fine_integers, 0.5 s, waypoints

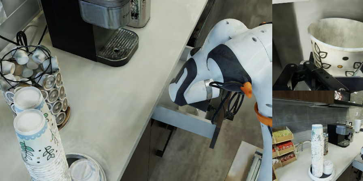R 384 -364 -128, 0 -14 -99, 100 3 0, 74. Camera 155 507 996, 32 -55 -77, -86 -50 0
38402,-36366,-12799,21159,21788,-1500,7440

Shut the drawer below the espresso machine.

39010,-37231,-13607,21104,21929,-1477,8796
